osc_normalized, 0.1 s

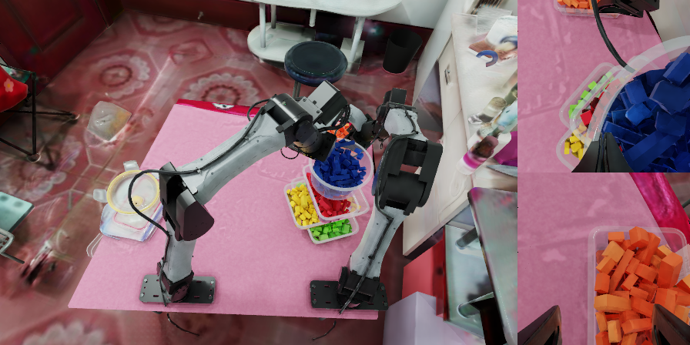R 473 -260 92, 40 48 -78, 84 -53 11, 59. L 302 -133 253, 37 -35 -86, -53 -84 11, 3. Camera -153 -13 860, 53 4 -85, 4 -100 -2

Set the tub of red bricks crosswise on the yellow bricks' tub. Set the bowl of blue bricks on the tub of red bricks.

[0.004, -0.002, -0.037, 0.002, -0.004, -0.008, -0.23, 0.000, -0.001, -0.033, 0.000, 0.000, 0.000, 1.00]
